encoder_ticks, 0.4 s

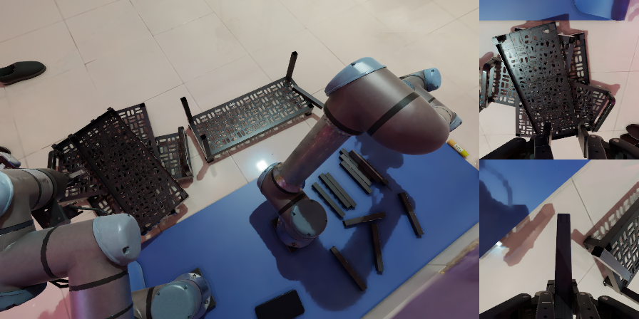R joints 4 -66 101 -109 -57 -47, 319 -739 112, 53 25 -81, 52 65 55, 22. L joints 71 -126 112 -102 -80 -15, 377 290 421, 45 2 -89, 1 100 3, 36. Camera -2 24 1003, 34 -20 -92, -51 -86 0
2093,1292,3193,809,1402,1517,22,2857,620,3327,888,1133,1880,36

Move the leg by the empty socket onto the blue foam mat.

2105,1354,3074,972,1192,1877,0,2857,620,3327,888,1133,1880,36
